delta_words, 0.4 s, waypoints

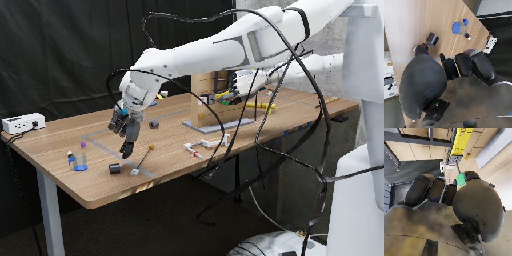R 115 362 1371, -66 43 62, 75 41 52, 23, tips -78 -147 222, -77 -179 224, -38 -138 130, -17 -140 127, 0 -149 119. L -203 431 1055, -47 87 -15, -31 0 95, 41, tips -58 145 220, -59 196 221, -22 149 125, -2 151 121, 15 158 110. Camera 496, 0 32 95, 100 0 0

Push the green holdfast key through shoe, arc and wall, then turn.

R left 2 down 3 away 2 tipaway 0 close 23t500500500i500499500 L right 0 tipaway 0 open 3t500500500i500500500l500500500
